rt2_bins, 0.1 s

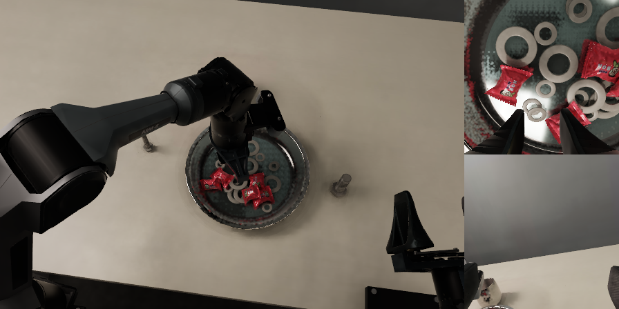R 180 -257 249, 98 20 4, 20 -93 -31, 100. L 306 27 50, 0 0 -100, -91 -41 0, 27. Camera -13 -19 741, 42 6 -91, 13 -99 0

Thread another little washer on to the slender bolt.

0 128 128 128 128 128 128 0 128 127 127 129 128 116 188
